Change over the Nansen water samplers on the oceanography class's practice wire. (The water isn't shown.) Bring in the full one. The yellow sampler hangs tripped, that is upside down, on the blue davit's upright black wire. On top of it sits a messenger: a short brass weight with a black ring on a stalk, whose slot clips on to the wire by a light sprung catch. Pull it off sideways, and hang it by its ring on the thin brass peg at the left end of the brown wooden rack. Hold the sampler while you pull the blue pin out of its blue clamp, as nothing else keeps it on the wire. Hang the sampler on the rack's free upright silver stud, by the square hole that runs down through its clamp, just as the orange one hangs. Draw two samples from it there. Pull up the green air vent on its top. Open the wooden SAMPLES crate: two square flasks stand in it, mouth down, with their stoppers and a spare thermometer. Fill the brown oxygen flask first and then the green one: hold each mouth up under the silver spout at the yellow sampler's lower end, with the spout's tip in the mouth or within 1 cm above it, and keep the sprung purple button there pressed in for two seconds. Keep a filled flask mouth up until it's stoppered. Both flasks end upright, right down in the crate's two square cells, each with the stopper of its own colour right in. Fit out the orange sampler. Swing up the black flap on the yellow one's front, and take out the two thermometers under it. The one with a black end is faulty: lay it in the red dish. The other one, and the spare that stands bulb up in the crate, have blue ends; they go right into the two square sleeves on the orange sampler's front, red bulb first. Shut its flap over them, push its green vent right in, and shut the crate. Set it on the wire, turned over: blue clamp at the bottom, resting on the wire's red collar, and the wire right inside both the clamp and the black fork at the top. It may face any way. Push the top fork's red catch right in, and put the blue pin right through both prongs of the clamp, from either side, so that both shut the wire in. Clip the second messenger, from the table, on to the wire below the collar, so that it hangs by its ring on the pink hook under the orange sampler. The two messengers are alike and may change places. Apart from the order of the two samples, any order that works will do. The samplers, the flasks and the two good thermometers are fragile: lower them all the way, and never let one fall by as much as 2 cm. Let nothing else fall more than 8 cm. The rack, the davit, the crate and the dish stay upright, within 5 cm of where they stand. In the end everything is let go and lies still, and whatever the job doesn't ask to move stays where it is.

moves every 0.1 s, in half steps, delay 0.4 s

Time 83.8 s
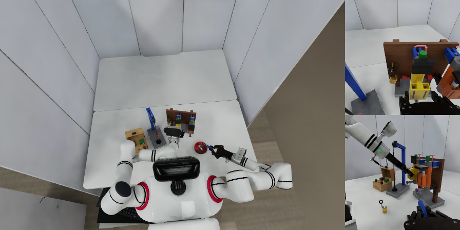C561 R554793352418525551553500585012e618723290 L503787379512567573599500484055e442729324

L508432538506502499500
L512462550518504495500
L508484543516506496500
L503502532508502498500
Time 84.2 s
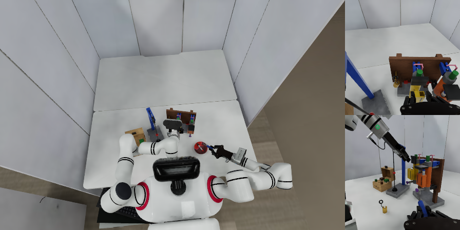C561 R554793352418525551553500585012e618723290 L503768380508573567599501488029e444721329

L499516525
L500520518
L502516513
L501512511
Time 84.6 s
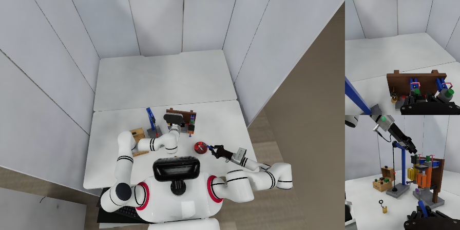C561 R554793352418525551553500585012e618723290 L505764389511566574599500485029e444718330

L501508506
L501504502500500500478
L500502500500500500478
L500500500500500500487
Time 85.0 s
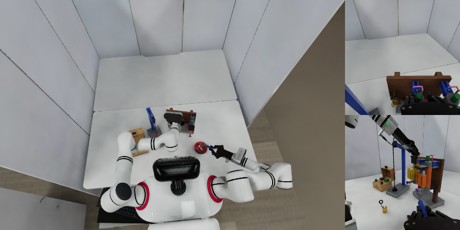C561 R554793352418525551553500585012e618723290 L505767392511566574599500485029e443719330

L500500500500500500494
L500500500500500500494
L500500500500500500494
L500496500
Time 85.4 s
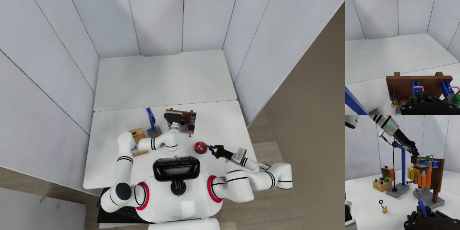C561 R554793352418525551553500585012e618723290 L505767392511566574599500485013e443719330

L500490500
L500484500
L500482500
L500488500500500500514
L500494500500500500511
L501496502500500500508
hold
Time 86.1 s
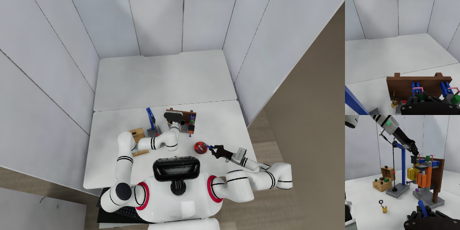C561 R554793352418525551553500585012e618723290 L505765392511567574599500485013e443718330

hold
hold
hold
hold
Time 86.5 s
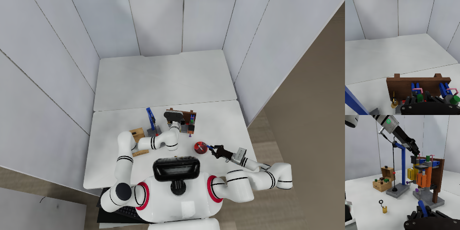C561 R554793352418525551553500585012e618723290 L505764392511567574599500485023e444718330

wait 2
L500500500500500500483
L500500500500500500483
L500500500500500500490
L500500500500500500494
L500500500500500500494
L500500500500500500494
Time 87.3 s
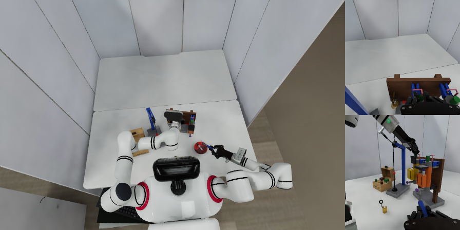C561 R554793352418525551553500585012e618723290 L505764392511567574599500485013e444718330

L500498500
L500494500
L500496500
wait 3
L500498500503500501514
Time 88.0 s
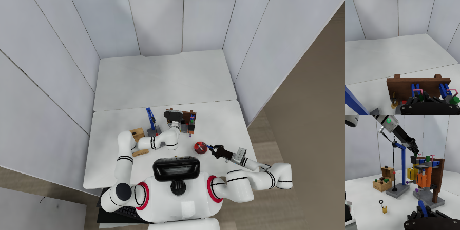C561 R554793352418525551553500585012e618723290 L505764392511567574599500485013e444717331

L500498500503500501513
L502500499500502500510
hold
hold
hold
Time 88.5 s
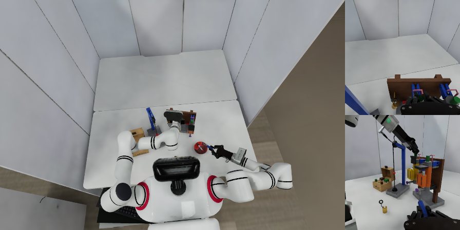C561 R554793352418525551553500585012e618723290 L505763392511566574599500485024e444717331

hold
L497490495500508500500
L498478487502516499500
L494480479512520496500
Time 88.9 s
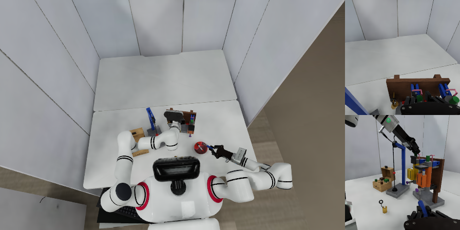C561 R554793352418525551553500585012e618723290 L505763391512566574599500483025e441717330

L493488472520524495500
L500510464523524493500
L508520462524520490500
L523538457520518490534
L531544460517514489534
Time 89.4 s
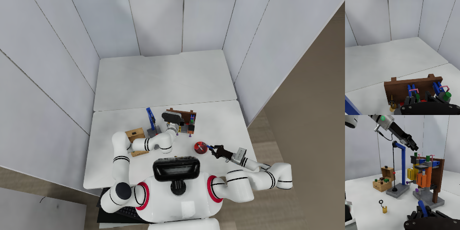C561 R554793352418525551553500585012e618723290 L506760386526558577595500468025e433721327

L538550456514512488523e493572445
L523530475508506494506e498548461
L524534477510506493500
L533544477516510492500
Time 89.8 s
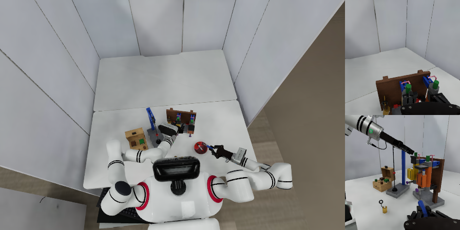C561 R554793352418525551553500585012e618723290 L509766379538546580591500458053e426729321

L537558468514512493500
L531546491516508492500e507552438
L527542504517508494500e510548439
L520540508512506494500
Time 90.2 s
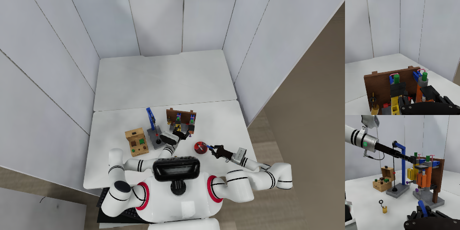C561 R554793352418525551553500585012e618723290 L515775374545536582588499452059e425739312

L519532506510504497500
L518522504508504498500
L515514499505504497500e512520471
L511508504e510518470
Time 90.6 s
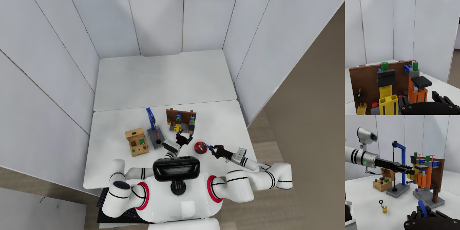C561 R554793352418525551553500585012e618723290 L520783374551524583585499448059e426747302

L509508509
L509504509
L511502508
L511500508
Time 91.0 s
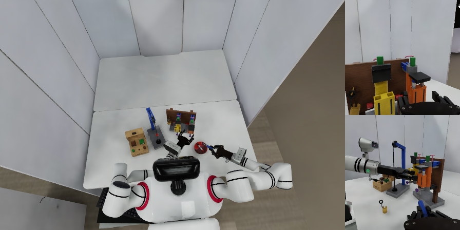C561 R554793352418525551553500585012e618723290 L522787375553521583584500446059e429750299

L511500508e512506492
L511500508e511508490
L506504504
L504502500
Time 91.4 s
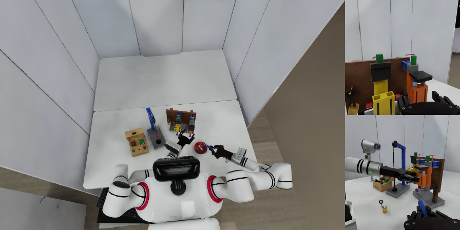C561 R554793352418525551553500585012e618723290 L523788377552521583584500446059e430751298

hold
hold
hold
hold
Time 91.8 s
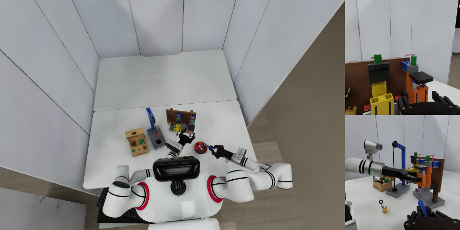C561 R554793352418525551553500585012e618723290 L524788378553520583584500446059e432752297

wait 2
L501500502
L503502505
L505502511
L512502514
L512500514
L512500510
L507500505502502499475
L504498500502502499475
